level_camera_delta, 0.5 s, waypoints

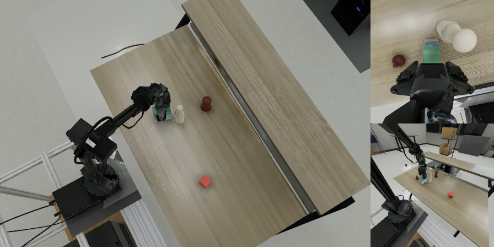R -80 1022 357, -1 100 -1, 24 -1 -97, 49. Camera 1105, 1 96 29, 100 -1 0

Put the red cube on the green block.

R532449441503479498501
